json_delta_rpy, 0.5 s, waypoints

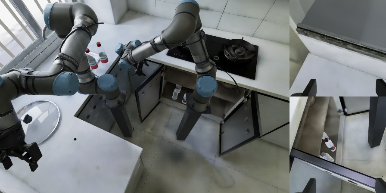R 276 81 753, 5 -61 -79, -94 24 -24, 88. L -530 435 1175, -57 0 -82, 0 100 0, 87. Camera -563 1 1723, 52 7 -85, 7 -100 -4

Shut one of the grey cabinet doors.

{"right": {"position": {"x": 39.1, "y": 31.7, "z": -105.9}, "rotation": {"roll": -0.6, "pitch": 13.2, "yaw": -14.0}}, "left": {"position": {"x": 0.0, "y": -0.1, "z": 0.2}, "grip": 1.00}}
